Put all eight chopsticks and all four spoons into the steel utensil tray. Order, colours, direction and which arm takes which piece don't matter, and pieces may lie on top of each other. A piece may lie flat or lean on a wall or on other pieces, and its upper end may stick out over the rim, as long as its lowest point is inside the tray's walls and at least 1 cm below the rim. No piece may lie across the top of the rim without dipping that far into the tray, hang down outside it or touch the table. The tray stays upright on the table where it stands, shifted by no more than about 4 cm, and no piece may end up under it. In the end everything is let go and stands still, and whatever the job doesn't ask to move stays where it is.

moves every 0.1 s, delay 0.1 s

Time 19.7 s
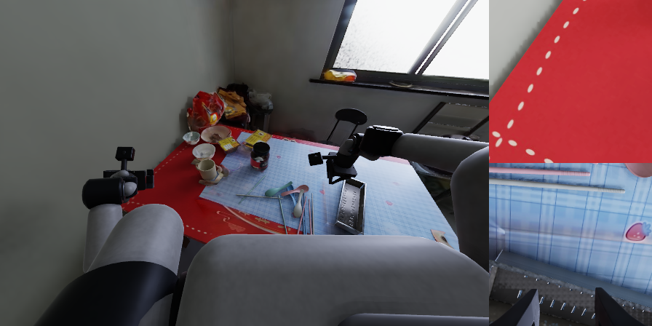C545 R587613336500600500520500598026e623534262 L402610340468563571595522523089e445604236

hold
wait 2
R492499501500499499500
R485499502
R465499502
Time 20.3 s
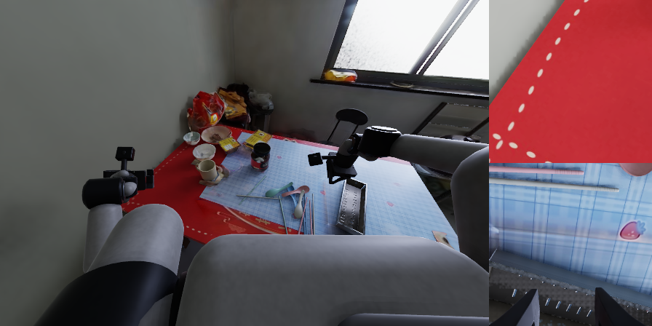C545 R585614336501600500519500598026e622536265 L402610340468563571595522523089e445604236

R454497506500498501500
R439497508501496502500
R433496509501496501500e472513542
R428495511500496501500e463509547
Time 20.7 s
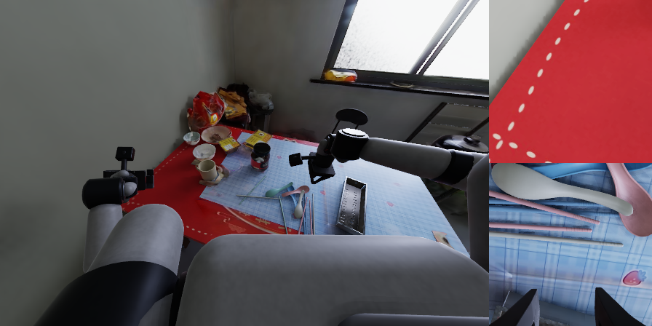C545 R564615337501600499517501599026e615544276 L402610340468563571595522523089e445604236

R426492515502496501500
R426499514502496501500
R429509508500496501500
R438522506500497501500
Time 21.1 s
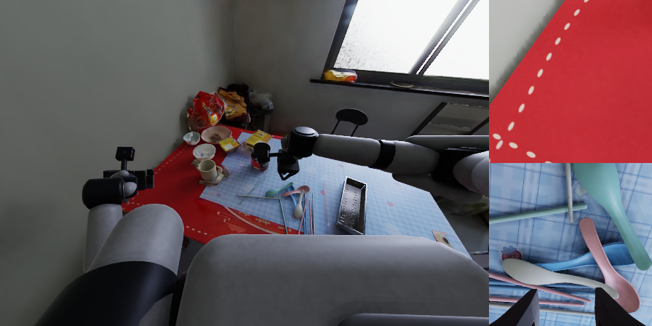C545 R537616343501600500513500599026e599550292 L402610340468563571595522523089e445604236

R445532505500497501500
R461541503
R472545499e473528504
R486543499e483523499
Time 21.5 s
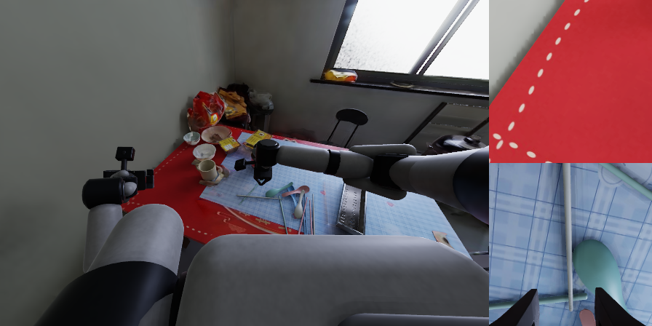C545 R521632346501600501511499599026e585561299 L402610340468563571595522523089e445604236

R495540498
R497529498
R498520498
R497506502
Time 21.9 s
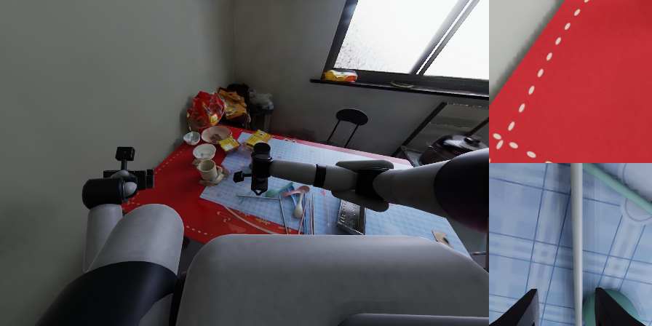C545 R520646344501600499511501599026e581568298 L402610340468563571595522523089e445604236

R497500503
R498498503
R498498503
R499498503
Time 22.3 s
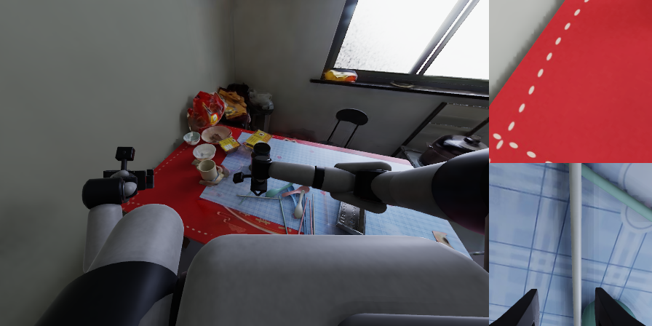C545 R520646344500600499511501599026e580569297 L402610340468563571595522523089e445604236

R499498503
R499498503
R499498503
R499498503
R499498502
R499498501
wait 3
R500504501
R500510502500499500500
R501517501
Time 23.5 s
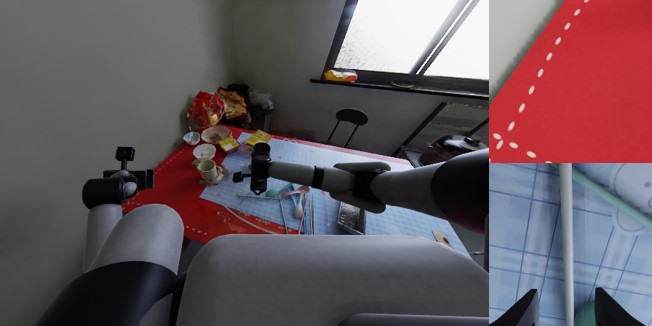C545 R520647346500600500510499599026e580570297 L402610340468563571595522523089e445604236

R501520500
R500520499
R498519498
R498515498
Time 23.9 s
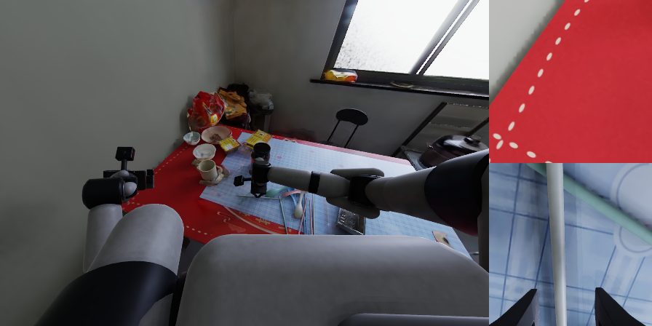C545 R520655346501600500510500599026e578574296 L402610340468563571595522523089e445604236

R499511498
R499506499
R499503499
R500502498
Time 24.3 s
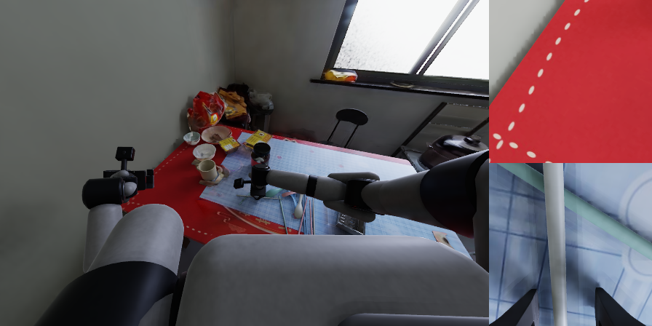C545 R520658346500600500510500599027e577576295 L402610340468563571595522523089e445604236

R500502498
R500502498
R500502498
R500502498
R500502498
R500502498
R500502498
R500500498
R500498498
R500498497499500500473
R501499498499500500473
R501500497499500500488
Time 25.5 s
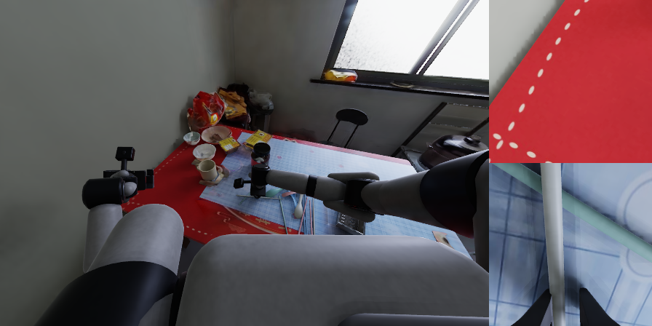C545 R520658346500600500510500599003e577576295 L402610340468563571595522523089e445604236

R501500497
R501500497
R501500497
R501496497
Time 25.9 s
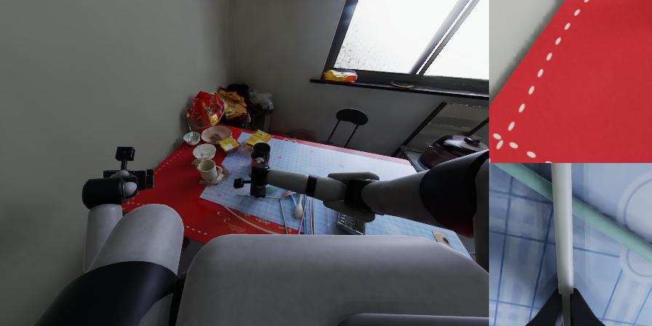C545 R520658346500600500510500599003e577576295 L402610340468563571595522523089e445604236

R501493498
R501486499
R504480499
R503474499
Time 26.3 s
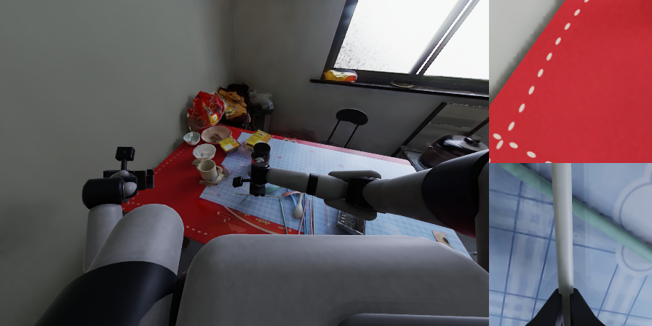C545 R519653346499600501509499600003e578573296 L402610340468563571595522523089e445604236

R503471499
R504477499
R504484499
R504494497
